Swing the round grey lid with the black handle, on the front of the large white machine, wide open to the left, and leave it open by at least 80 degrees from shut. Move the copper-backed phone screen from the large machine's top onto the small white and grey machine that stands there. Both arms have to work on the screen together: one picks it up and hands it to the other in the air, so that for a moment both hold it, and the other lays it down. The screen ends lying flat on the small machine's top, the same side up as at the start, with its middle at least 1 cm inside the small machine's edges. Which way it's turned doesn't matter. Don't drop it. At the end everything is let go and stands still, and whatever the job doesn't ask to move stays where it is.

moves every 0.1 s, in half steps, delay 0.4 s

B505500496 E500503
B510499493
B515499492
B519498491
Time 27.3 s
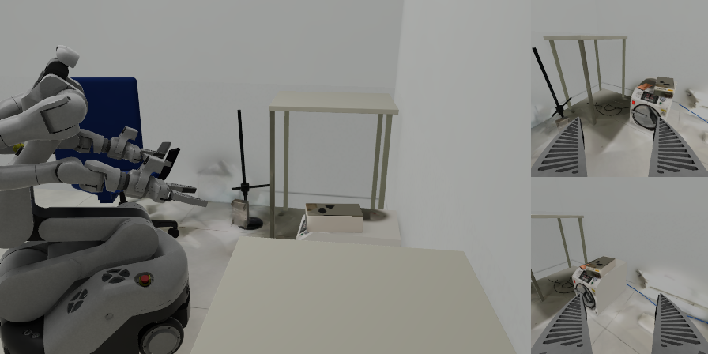C520 R453647613585535540543498410119e295604566 L400653732584538538541500409119e256603653 E500533

B521498491
B521497490
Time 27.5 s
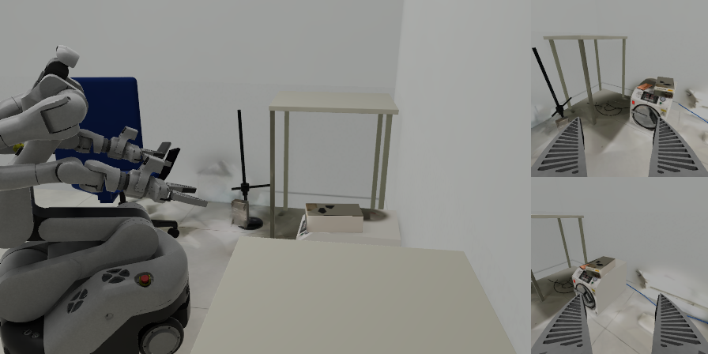C520 R453647613585535539543498410119e295604566 L400653732584538538541500409119e256603653 E500533

B521497490
B521497490
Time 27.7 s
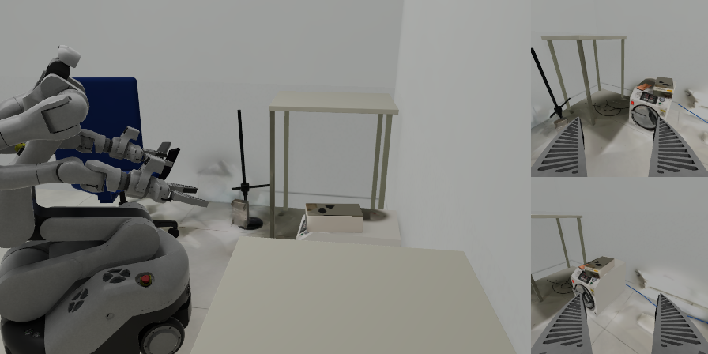C520 R454647613585535539542498409119e296604567 L402653732585538537540500409119e258603654 E500533

B521497490
B522497490
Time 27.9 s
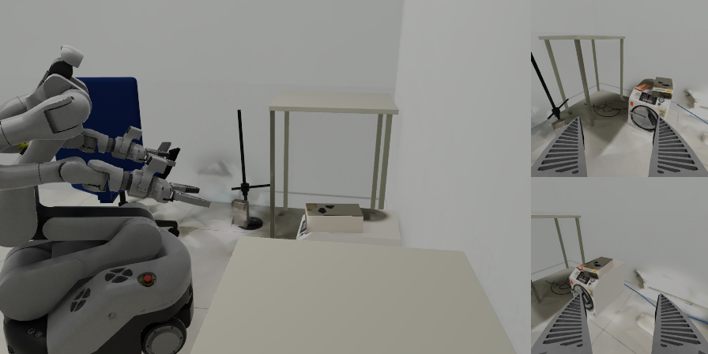C520 R456647613586535538541498409119e297604569 L405653732585538537540500408119e260603656 E500533

B522497490
B522497490
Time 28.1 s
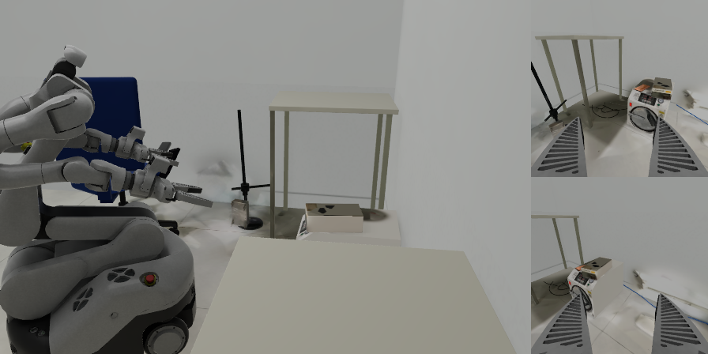C520 R458647612586535537540498408119e299604570 L409653732585538536539500408119e263603657 E500533

B522497491
B521496491
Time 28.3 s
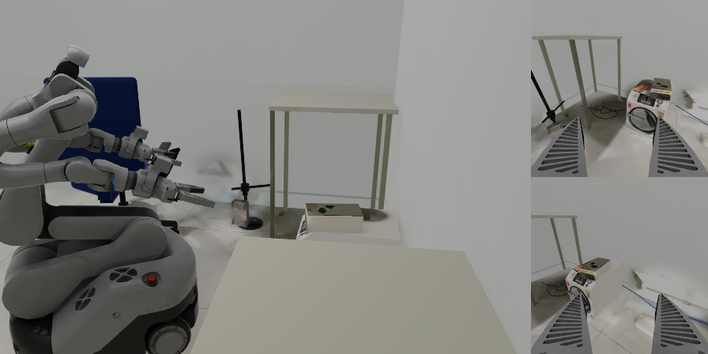C520 R460647612586535536539498408119e300604571 L412653732586538535538500407119e265603659 E500533

B521496491
B521496490
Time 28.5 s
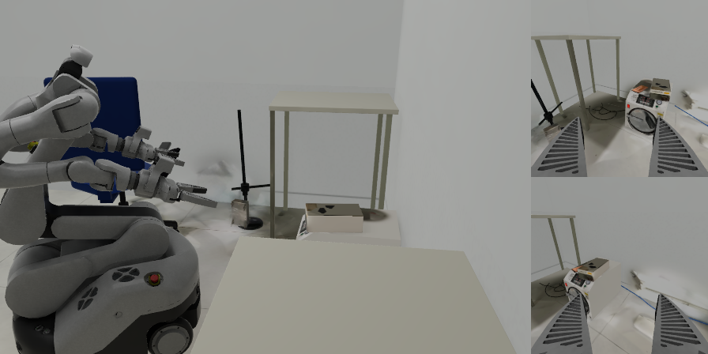C520 R462647611587535535538498408119e302604573 L415653733586538534537500407119e268603661 E500533

B521497490
B522497490
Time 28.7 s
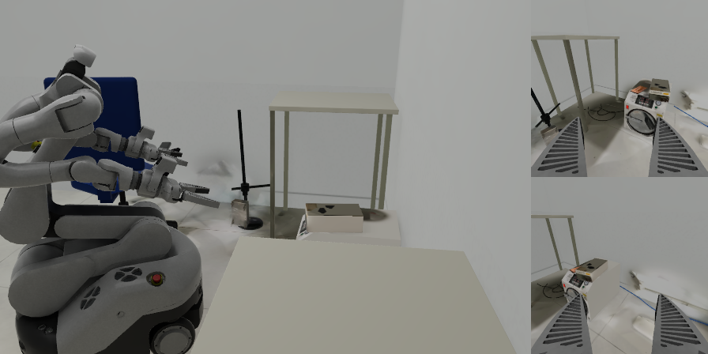C520 R464647611587535534537498407119e304604574 L418653733586538533536500407119e270603662 E500533

B522497490
B522497491
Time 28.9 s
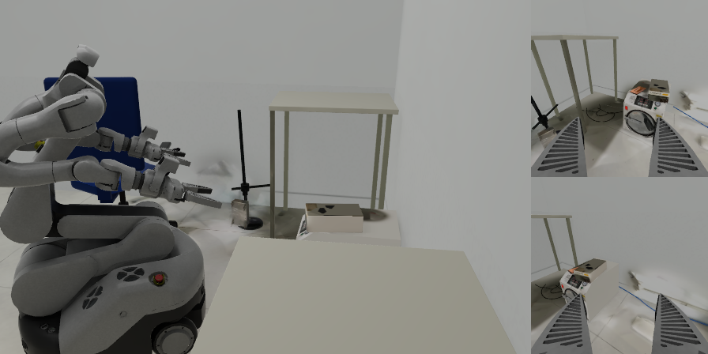C520 R466647611588535533536498407119e305604575 L421653733587538532535500406119e273603664 E500533

B522497491
B521496491
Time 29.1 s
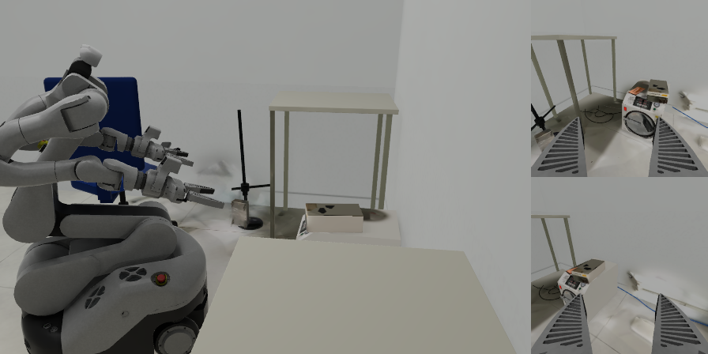C520 R468647610588535533535498406119e307604576 L425653732587538531534500406119e275603665 E500533

B521496490
B521496490
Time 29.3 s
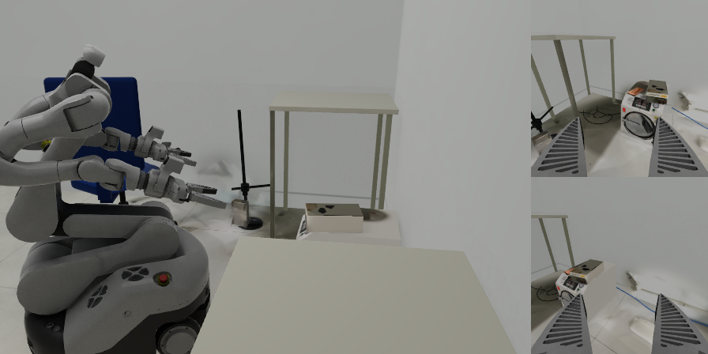C520 R470647610588535532534498406119e309604577 L428653732587538530533500406119e278603667 E500533

B521497490
B522497490
